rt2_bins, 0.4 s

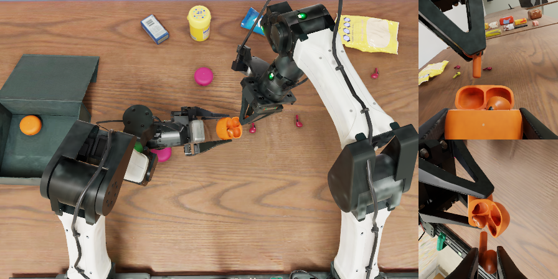R 332 -52 173, -30 43 -85, 32 -79 -52, 14. L 325 -8 127, 10 -100 0, -96 -9 -25, 49. Camera 31 31 906, 33 -1 -94, -1 -100 1

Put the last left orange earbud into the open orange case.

0 126 132 118 135 128 136 230 128 128 128 128 128 128 149
